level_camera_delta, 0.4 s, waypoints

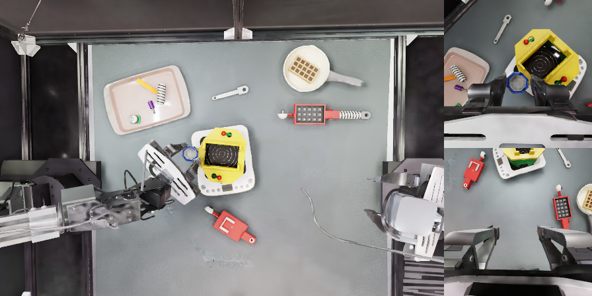R 253 537 -105, -51 86 8, 17 1 99, 53. L -113 644 -35, 33 87 38, 67 7 -74, 35. Camera 773, -6 100 -3, 100 6 0

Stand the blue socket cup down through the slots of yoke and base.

R500500500500500500501 L501510501500500500466
